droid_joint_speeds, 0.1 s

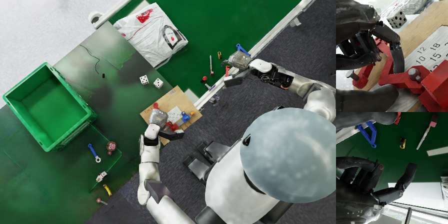R joints 3 -44 12 -110 38 19 17, 349 -343 129, 18 17 -97, 98 -1 18, 55, tips 96 90 104, 39 161 136, 15 103 70, -4 109 76, -20 105 68. L joints -42 10 -59 -59 -69 -15 -25, 379 77 34, 2 -1 -100, -49 87 -2, 13, tips 91 -112 94, 40 -132 129, 15 -101 70, -3 -112 70, -17 -107 70. Camera 246 168 1236, 14 -12 -98, -68 -73 -1

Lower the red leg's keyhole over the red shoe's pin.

[0.00, 0.00, 0.00, 0.00, 0.00, 0.00, 0.00, 0.35, 0.000, 0.000, 0.000, 0.000, 0.000, 0.000, 0.000, 0.000, 0.000, 0.000, 0.000, 0.000, 0.000, 0.000, 0.000, 0.01, 0.01, 0.00, -0.03, 0.00, -0.01, 0.01, 1.00, 0.000, 0.000, 0.000, 0.000, 0.000, 0.000, 0.000, 0.000, 0.000, 0.000, 0.000, 0.000, 0.000, 0.000, 0.000]
